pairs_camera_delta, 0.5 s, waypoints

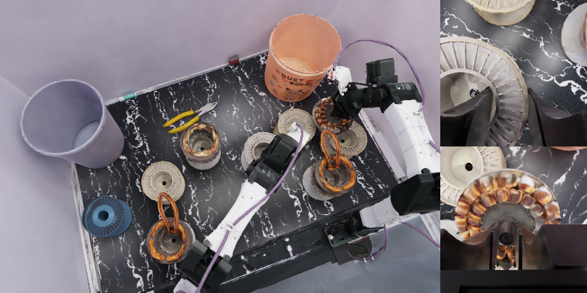R 379 -121 943, -45 -5 89, 61 -75 27, 16. L 185 42 919, 41 -25 88, 78 59 -19, 39. Camera 1045, 0 -31 -95

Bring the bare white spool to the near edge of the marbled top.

R: rotation rx=+0.1 ry=+0.0 rz=+0.1 grip=-16 | L: position x=+20 y=+72 z=-32 rotation rx=+1.8 ry=+1.4 rz=+0.6 grip=-39
